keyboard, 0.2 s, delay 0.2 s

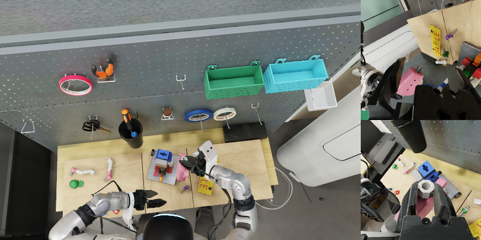R 19 967 220, -79 44 44, 61 48 63, 22. L -68 1049 97, 86 50 12, -49 73 48, 68. Camera 1257, 1 93 36, 100 -1 0

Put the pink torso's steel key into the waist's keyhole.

R> a22 r19 w8 i6 e3 l1 x22 L> a1 f1
